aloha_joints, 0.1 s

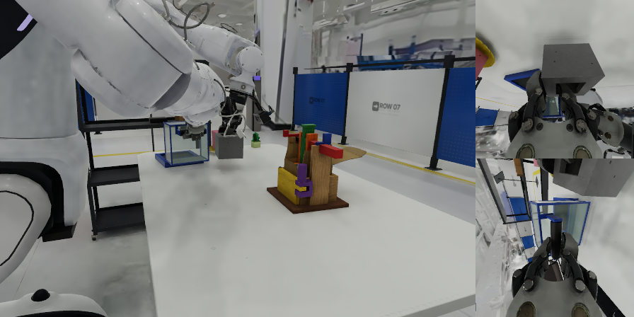R joints -42 -66 13 -91 30 15 22, 344 145 124, 9 88 -47, 7 -47 -88, 19. L joints 0 -74 24 -47 -25 18 -80, 466 191 94, -28 -2 -96, -11 -99 5, 18. Camera 161 -746 267, 33 91 -24, 94 -34 0
[0.003, -1.287, 0.424, -0.824, -0.441, 0.307, -1.394, 0.17, -0.730, -1.146, 0.226, -1.590, 0.520, 0.269, 0.378, 0.19]

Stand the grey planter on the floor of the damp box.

[-0.074, -1.156, 0.421, -0.907, -0.445, 0.311, -1.424, 0.00, -0.731, -1.145, 0.224, -1.584, 0.519, 0.275, 0.374, 0.00]
